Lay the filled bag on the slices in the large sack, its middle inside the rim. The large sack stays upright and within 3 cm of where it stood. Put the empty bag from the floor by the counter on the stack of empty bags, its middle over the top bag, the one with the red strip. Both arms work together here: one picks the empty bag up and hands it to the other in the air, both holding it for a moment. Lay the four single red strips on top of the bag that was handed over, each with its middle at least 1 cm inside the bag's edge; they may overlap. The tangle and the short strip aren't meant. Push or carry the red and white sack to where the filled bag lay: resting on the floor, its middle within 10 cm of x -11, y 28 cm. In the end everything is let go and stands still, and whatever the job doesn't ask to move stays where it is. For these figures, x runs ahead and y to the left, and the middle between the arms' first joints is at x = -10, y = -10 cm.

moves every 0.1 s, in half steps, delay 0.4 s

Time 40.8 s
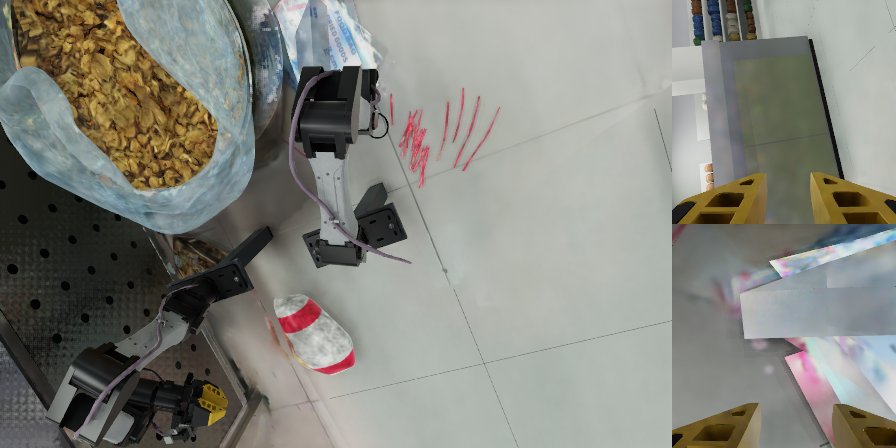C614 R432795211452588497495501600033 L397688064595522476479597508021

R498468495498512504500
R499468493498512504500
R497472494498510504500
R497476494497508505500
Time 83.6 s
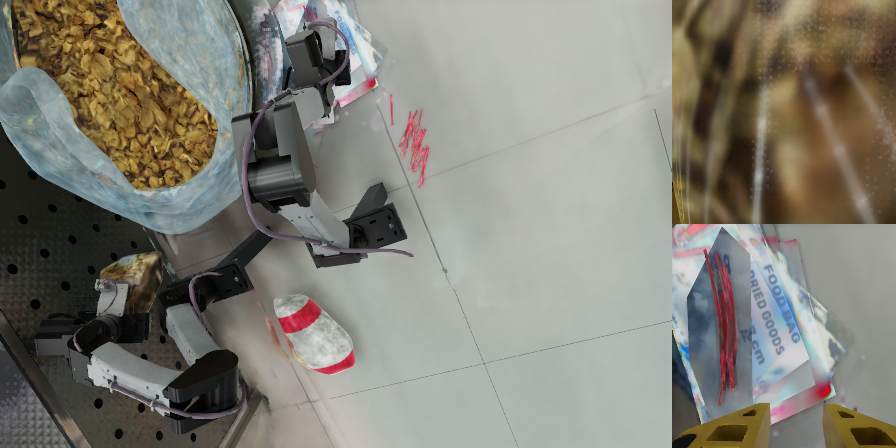C614 R434773242496595532600501509024 L325701100457583463590541488086

L504386595549508519490
L504402607551510507490
L500434606543506496490
L500458602537502490490
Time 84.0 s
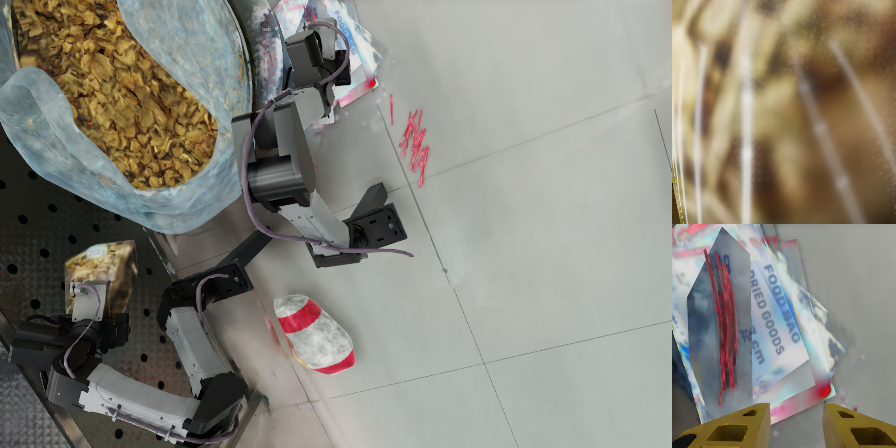C614 R434773242496595532600501509024 L326680112443580480582555485086

L501470596534500487490
L500476568527498492490
L502480569523496492490
L504486577519498490490
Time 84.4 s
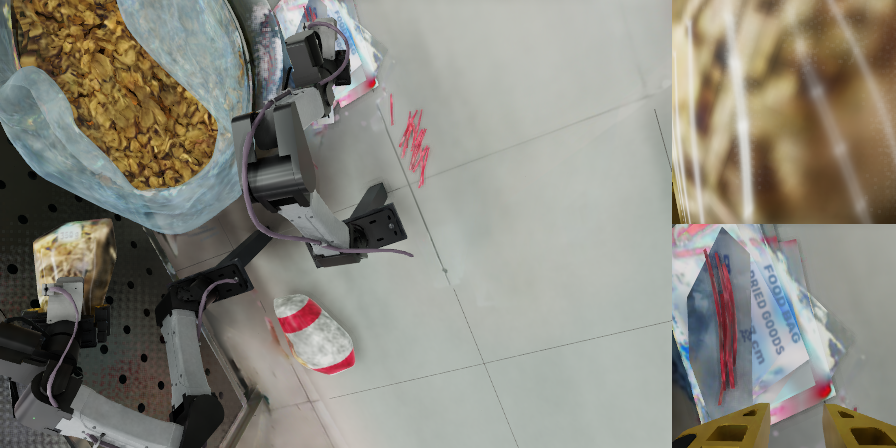C614 R434773242496595532600501509024 L328669129445583502582555487086

L501486591520498488490
L501486571518496492490
L503490572518494492490
L502492581518494492490
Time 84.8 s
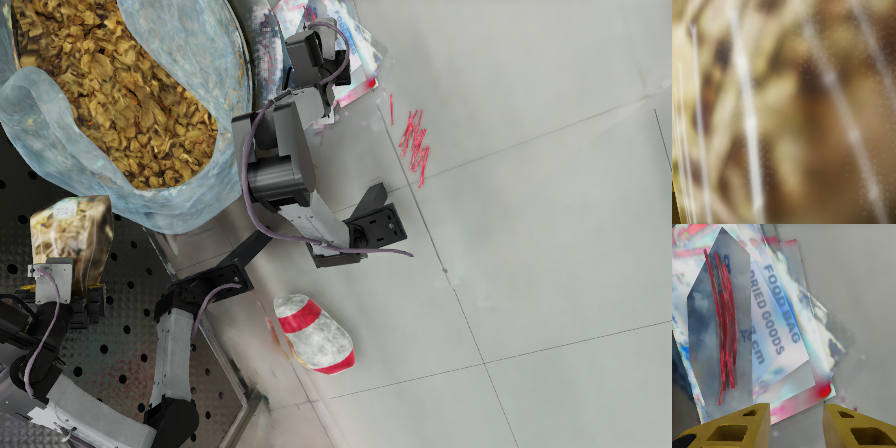C614 R434773242496595532600501509024 L329670141453588508587547487086

L504496595517494489490
L501494575515494492490
L503496574515492492490
L505498580515492492490
